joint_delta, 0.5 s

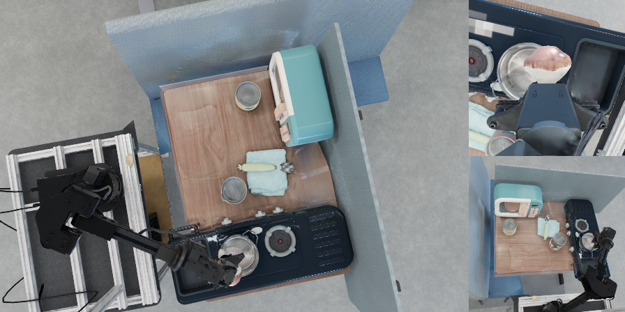R joints -36 11 6 -4 65 39, 292 -216 136, 5 -14 -99, -96 -27 -2, 12. Camera 344 -18 964, 1 5 -100, 99 -16 0

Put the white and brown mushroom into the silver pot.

R531564485505469510493
